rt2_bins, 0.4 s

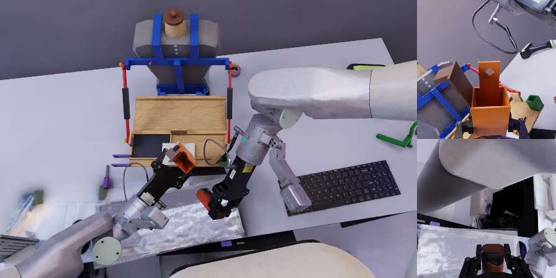R 216 -20 218, -56 52 -64, -4 76 65, 34. L 363 42 186, 61 -79 6, -66 -55 -52, 46. Camera 124 29 848, 38 -9 -92, -22 -98 0

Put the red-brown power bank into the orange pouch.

0 134 149 159 132 173 88 255 128 128 128 128 128 128 254
